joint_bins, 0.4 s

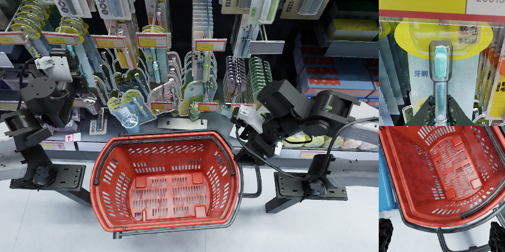R joints 62 55 45 -51 -20 -1, 60 -166 568, -9 57 -82, 91 -30 -30, 82. L joints -48 41 17 18 -50 -3, 264 298 653, 100 3 -7, 3 -100 -3, 13. Camera -206 -25 1222, 45 0 -90, 3 -100 2

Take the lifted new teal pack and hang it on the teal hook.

128 128 128 128 128 128 221 152 179 115 216 154 144 0
